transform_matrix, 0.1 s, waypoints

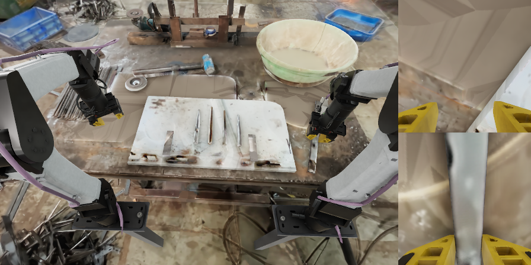R 271 -373 14, 0 0 -100, -36 -93 0, 22. L 286 339 97, 12 3 -99, 48 -88 3, 47. Camera -124 8 607, 57 4 -82, 3 -100 -3
right matrix: 0.933 -0.359 -0.002 0.271 -0.359 -0.933 0.002 -0.373 -0.003 -0.002 -1.000 0.014; gripper: 0.022
left matrix: 0.871 0.476 0.120 0.286 0.476 -0.879 0.034 0.339 0.122 0.027 -0.992 0.097; gripper: 0.047

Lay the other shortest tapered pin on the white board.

right matrix: 0.933 -0.360 -0.004 0.271 -0.360 -0.933 0.002 -0.373 -0.005 0.000 -1.000 0.015; gripper: 0.000
left matrix: 0.835 0.532 0.141 0.281 0.532 -0.846 0.045 0.383 0.143 0.037 -0.989 0.097
